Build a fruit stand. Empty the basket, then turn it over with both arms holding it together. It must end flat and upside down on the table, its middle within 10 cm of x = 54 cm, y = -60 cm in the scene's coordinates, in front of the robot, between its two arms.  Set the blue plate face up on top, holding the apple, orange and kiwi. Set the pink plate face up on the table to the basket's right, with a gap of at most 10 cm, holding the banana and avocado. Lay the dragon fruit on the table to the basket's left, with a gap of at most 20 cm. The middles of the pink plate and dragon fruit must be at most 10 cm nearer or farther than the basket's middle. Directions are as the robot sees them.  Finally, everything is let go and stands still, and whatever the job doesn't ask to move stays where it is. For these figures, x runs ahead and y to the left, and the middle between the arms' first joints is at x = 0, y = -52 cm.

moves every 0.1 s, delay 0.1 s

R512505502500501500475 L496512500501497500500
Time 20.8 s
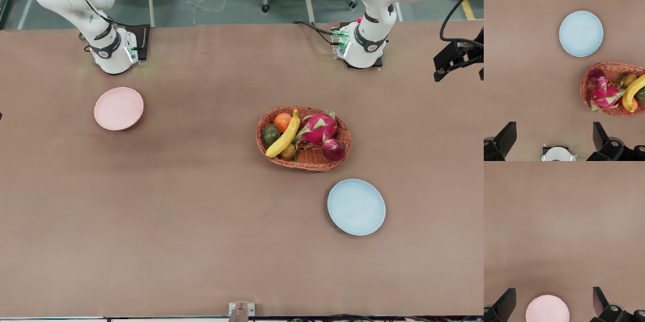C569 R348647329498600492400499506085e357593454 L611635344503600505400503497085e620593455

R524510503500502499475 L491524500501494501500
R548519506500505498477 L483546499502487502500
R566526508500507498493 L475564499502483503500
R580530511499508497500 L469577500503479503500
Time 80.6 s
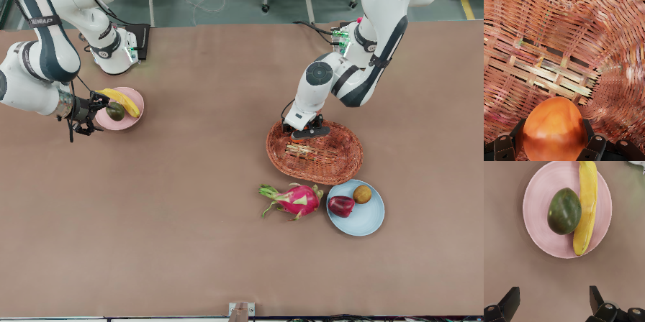C569 R380726372531592524552463577079e356593453 L547752370500600500401500483064e604603430

R499502502 L500499501500500500460
R499501501 L500499501500500500460
hold
hold
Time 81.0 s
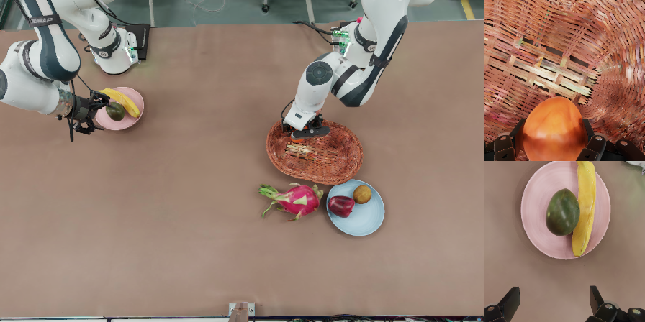C569 R380726373531592525552462577079e356593453 L547752370500600500401500483063e604603430

hold
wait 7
R504494499498498499472 L501486500
R508487498497497498472 L501472500
R528486497492490493474 L505453494500499500490
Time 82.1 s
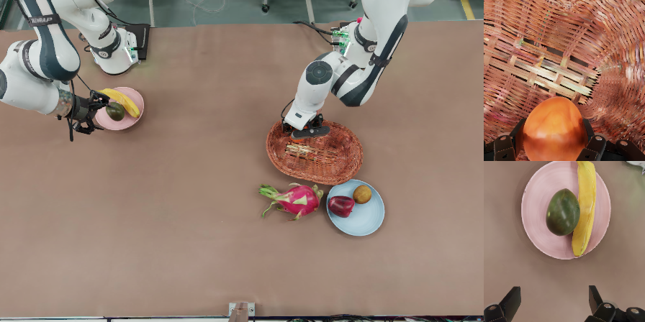C569 R380726373531592524552462577077e356593453 L547751370500600500401500483063e604603430

R548488497487483488489 L509439486
R572493497481475483500 L521438466500499501490
R586499498477470481500 L531444449500498501490
R592502498474468481500 L540462433
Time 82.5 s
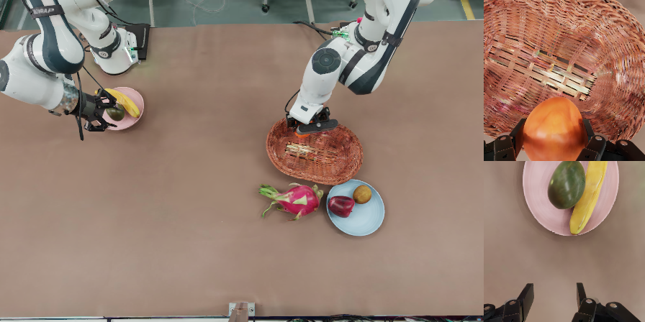C569 R393722370540590517532469589050e355593457 L551735366502600500402501481063e608598440

R593503498473467481500 L545478422501498502490
R592503496471468482500 L546494416502498503490
R591505494470468484500 L545505413503498503490
R591509492468470486500 L543512411503499503490
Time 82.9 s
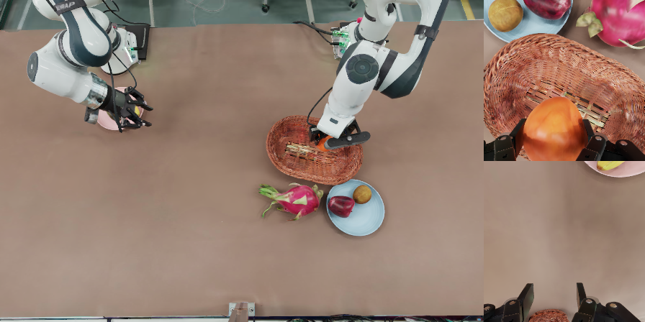C569 R419720371555583508500491600050e357593457 L564724349502600497403501478063e612597442

R593513490467470487500 L542516409503499502490
R596514487465472489500 L542518407503499502490
R598514484464473490500 L544518405503499501490
R598515483463475491500 L545524405
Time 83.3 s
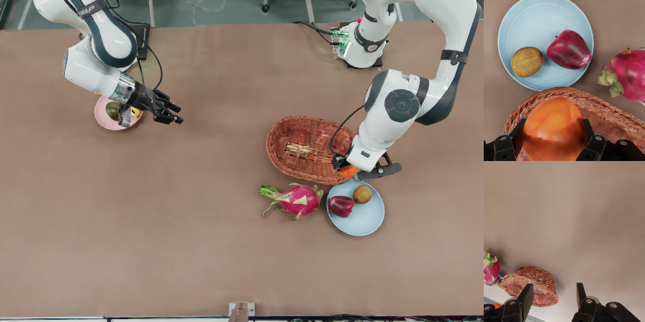C569 R448718371570571496471534589050e364594451 L581723323500600499403500474063e615603427

R574516485474482495500 L532524429
R575516485473483495500 L533530429501500500490
R579514485469483495500 L529541438
R566512487475486496500 L523535452
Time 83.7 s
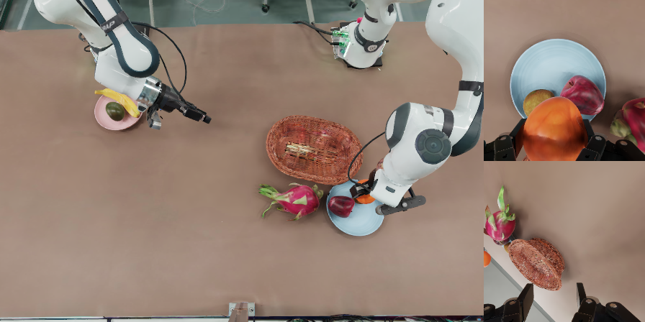C569 R469718369578561489460563566050e375597444 L592727304499600500404499472063e617613413

R575514490472485496500 L524544454
R576521490471486495500 L519548464
R580526490468485494500 L517553470
R565541493473487495500 L513552477501501500490
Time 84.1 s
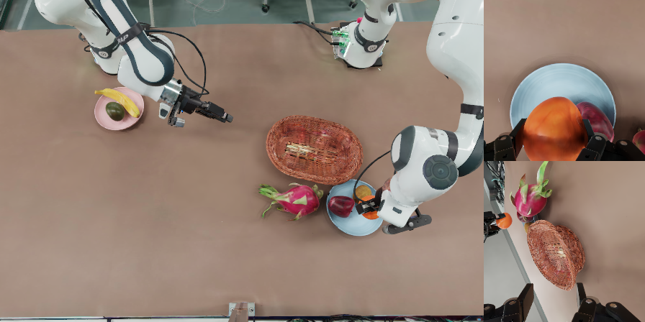C569 R488718367584551483457582537050e384601439 L597735294499600500404499471063e618621404

R549554493479490497500e546539461 L510549481
R537561491486493498500e543541462 L508542483
R533561490490496498500 L507537485
R534548490494497498500 L508531486
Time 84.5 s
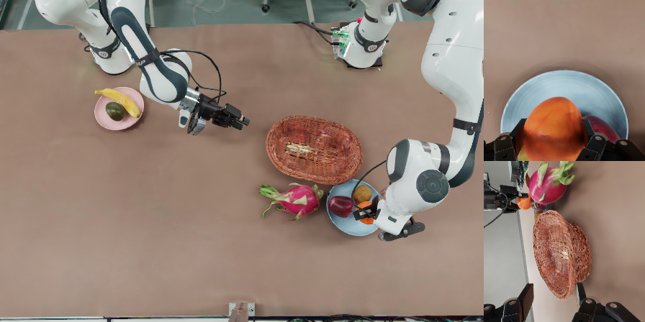C569 R499727367587545481457589515050e394608432 L598745293499600502405499470063e618627399

R535537491497498499500 L508528487498502499490
R530524494 L509526487498502499490
R524515497 L508525487498502499490
R518512499 L508522488
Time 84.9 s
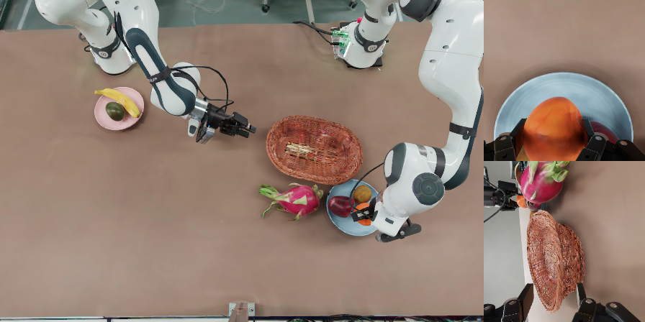C569 R505737364588543481458590510050e401615426 L598750292498600502405499470063e618630397

R513512501 L508520488
R510513502 L508518488
R507512502 L508517488
R504508501 L508517488
